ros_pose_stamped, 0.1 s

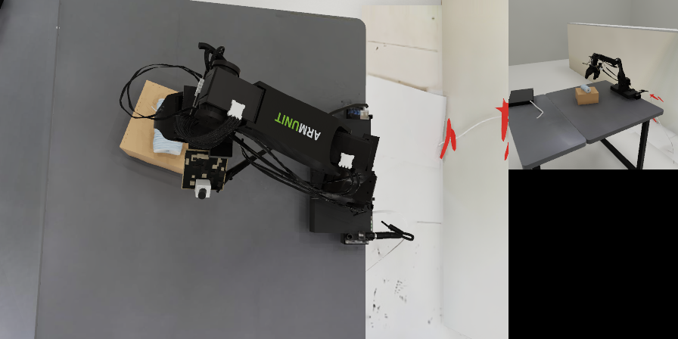R 156 -40 118, 15 -3 -99, 99 1 15, 36. Camera 140 31 416, -14 -11 -98, -99 -3 15
pose: {position: {x: 0.1556, y: -0.0395, z: 0.1183}, orientation: {x: 0.703, y: 0.707, z: 0.041, w: 0.062}}
gripper: {position: 0.0359}

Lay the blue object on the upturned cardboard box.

finished: true
